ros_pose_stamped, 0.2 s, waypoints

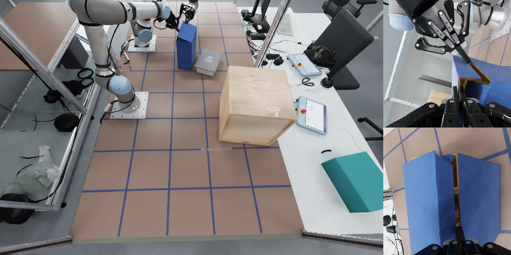R 363 135 269, 56 -14 -82, -80 20 -57, 0. L 423 220 279, -25 -97 0, -28 7 -96, 4. Camera 421 -1124 993, 3 49 -87, 100 -3 2
right_pose: {position: {x: 0.3626, y: 0.1350, z: 0.2688}, orientation: {x: -0.588, y: 0.751, z: -0.236, w: 0.184}}
right_gripper: {position: 0.0000}
left_pose: {position: {x: 0.4232, y: 0.2201, z: 0.2792}, orientation: {x: 0.013, y: -0.706, z: 0.683, w: 0.188}}
left_gripper: {position: 0.0040}

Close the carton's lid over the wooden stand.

right_pose: {position: {x: 0.3630, y: 0.1359, z: 0.2659}, orientation: {x: -0.587, y: 0.751, z: -0.236, w: 0.185}}
left_pose: {position: {x: 0.4222, y: 0.2203, z: 0.2758}, orientation: {x: 0.000, y: -0.706, z: 0.686, w: 0.176}}
left_gripper: {position: 0.0000}
